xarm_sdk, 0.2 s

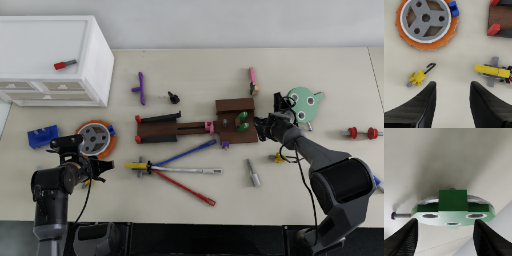R 394 -274 96, 51 -40 -76, 86 32 40, 51. L 186 324 223, 41 7 -91, 17 -99 0, 30. Camera -11 4 989, 37 5 -93, 2 -100 -4
right.set_servo_cartesian([394.5, -273.6, 95.8, 152.3, 30.3, 95.7])
right.set_gripper_position(438)
left.set_servo_cartesian([186.2, 323.5, 222.6, -179.8, -24.7, 9.8])
left.set_gripper_position(259)

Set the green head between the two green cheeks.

right.set_servo_cartesian([397.2, -264.0, 92.7, 152.8, 30.8, 99.1])
right.set_gripper_position(445)
left.set_servo_cartesian([186.3, 323.6, 222.6, -179.8, -24.7, 9.8])
left.set_gripper_position(255)
